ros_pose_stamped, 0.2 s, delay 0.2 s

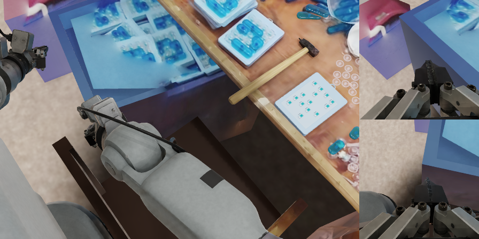R 239 206 -63, 3 61 -79, 100 -4 0, 0. L 241 483 -94, 55 52 -66, 69 -73 0, 0. Camera 171 -198 777, 24 32 -92, 80 -60 0
right_pose: {position: {x: 0.2386, y: 0.2056, z: -0.0630}, orientation: {x: -0.681, y: -0.656, z: -0.235, w: 0.223}}
right_gripper: {position: 0.0000}
left_pose: {position: {x: 0.2405, y: 0.4828, z: -0.0942}, orientation: {x: -0.847, y: -0.335, z: -0.383, w: 0.154}}
left_gripper: {position: 0.0000}

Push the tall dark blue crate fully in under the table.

right_pose: {position: {x: 0.2290, y: 0.2094, z: -0.0745}, orientation: {x: -0.681, y: -0.660, z: -0.229, w: 0.220}}
left_pose: {position: {x: 0.2369, y: 0.4844, z: -0.0995}, orientation: {x: -0.843, y: -0.344, z: -0.382, w: 0.157}}
